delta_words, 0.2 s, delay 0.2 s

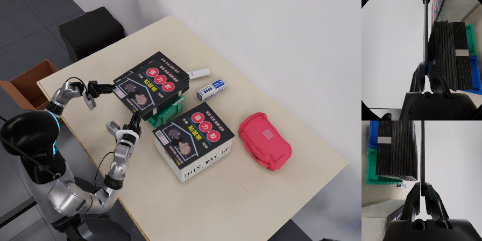R -153 952 655, 22 2 98, 1 -100 2, 7. L -258 953 774, 100 1 6, -1 100 0, 7. Camera 1151, 0 84 55, 100 0 0

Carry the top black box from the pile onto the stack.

R left 28 down 17 away 42 ccw 2 tipright 1 close 7 L left 29 down 17 away 40 ccw 2 close 7
